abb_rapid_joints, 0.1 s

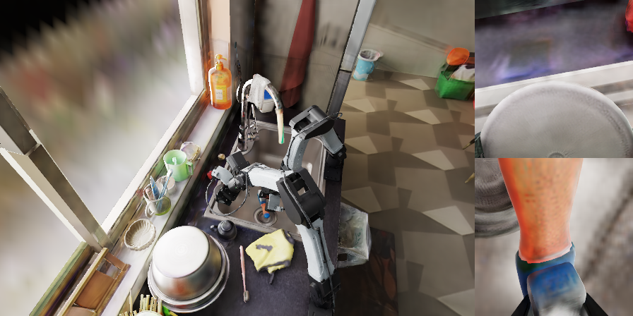R joints 44 124 39 13 22 -70, 275 -125 -119, 46 -7 -88, 84 36 41, 28. L joints -39 122 86 -23 -17 -26, 424 13 41, 55 -8 -83, -16 -99 -1, 85. Camera 184 642 982, 19 -65 -74, -96 -28 0
T_ROB_R: MoveAbsJ [43.6,124.0,39.1,13.0,21.7,-70.3], vmax, fine, tool0;
T_ROB_R: g_MoveTo 28.5;
T_ROB_L: MoveAbsJ [-39.4,122.3,85.5,-23.5,-16.7,-25.9], vmax, fine, tool0;
T_ROB_L: g_MoveTo 85.1;

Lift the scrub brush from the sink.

T_ROB_R: MoveAbsJ [42.0,112.8,29.1,19.3,16.7,-76.8], vmax, fine, tool0;
T_ROB_R: g_MoveTo 0.0;
T_ROB_L: MoveAbsJ [-43.5,119.4,84.2,-29.5,-15.4,-27.6], vmax, fine, tool0;
T_ROB_L: g_MoveTo 44.3;
